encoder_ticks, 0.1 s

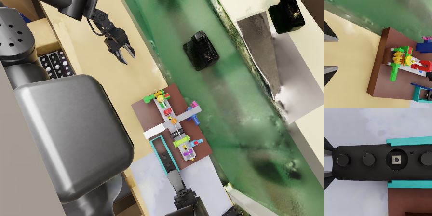R joints -30 -74 90 -137 -3 66 27, 167 -310 63, 0 -5 -100, 100 -4 0, 25. L joints -62 96 -113 -113 30 -7 -29, 239 334 151, 17 -59 -79, -96 -27 0, 38. Camera 192 -67 973, 8 16 -98, 88 -48 0
1701,1201,3073,492,2019,2796,2354,25,1339,3143,759,764,2388,1971,1718,38

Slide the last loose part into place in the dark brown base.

1700,1215,3072,485,2017,2814,2353,24,1339,3143,759,764,2388,1971,1718,38
